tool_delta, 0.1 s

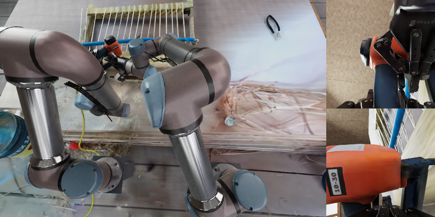R -336 675 550, -86 22 47, 12 97 -23, 0. L -365 632 544, 1 11 99, 14 98 -11, 43. Camera 866, -2 94 34, 100 2 0

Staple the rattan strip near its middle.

R501507501499500500499 L500505501500500500460
